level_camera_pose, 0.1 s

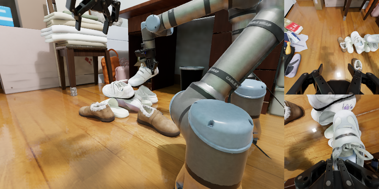R 70 108 991, 14 98 17, -52 -8 85, 14. L -156 -75 473, -35 88 31, 68 1 73, 88. Camera 339, 0 26 97, 100 0 0
R518527498514598517448492585014 L461481368465588531568501573088

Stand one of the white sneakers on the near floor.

R529534498516597516422502563000
